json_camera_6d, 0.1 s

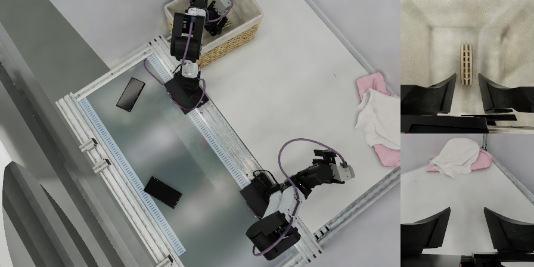R 543 117 951, 91 -29 30, 31 95 -1, 80. L 77 -512 1095, 61 -25 75, 53 84 -15, 55. Camera 1043, 0 -16 -99
{"right": {"position": [0.543, 0.117, 0.951], "rotation": [0.285, -0.098, -0.953, 0.309, 0.951, -0.005], "gripper": 0.080}, "left": {"position": [0.077, -0.512, 1.095], "rotation": [0.587, -0.488, -0.646, 0.528, 0.836, -0.151], "gripper": 0.055}}

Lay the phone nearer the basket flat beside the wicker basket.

{"right": {"position": [0.520, 0.077, 0.959], "rotation": [0.362, -0.200, -0.910, 0.456, 0.890, -0.015], "gripper": 0.080}, "left": {"position": [0.076, -0.513, 1.089], "rotation": [0.597, -0.488, -0.637, 0.529, 0.836, -0.146], "gripper": 0.055}}
